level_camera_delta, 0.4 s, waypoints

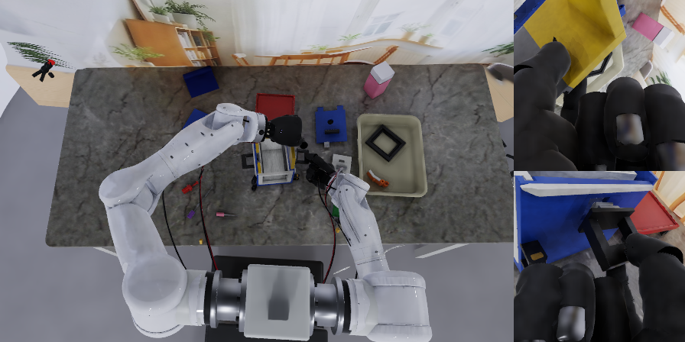R 165 1196 484, -45 -2 89, 13 -99 5, 10, tips -2 -135 206, 2 -144 193, -25 -123 111, 3 -113 108, 6 -116 93. L 100 1069 491, 16 99 1, 98 -16 9, 8, tips 25 146 191, 31 157 180, -4 137 98, 19 125 96, 23 129 78. Camera 1277, 0 94 34, 100 0 0

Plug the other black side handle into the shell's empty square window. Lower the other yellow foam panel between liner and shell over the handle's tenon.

R498500496500500500490t500501500i500500500 L500500501500500500492t500500500i500500500m500500500
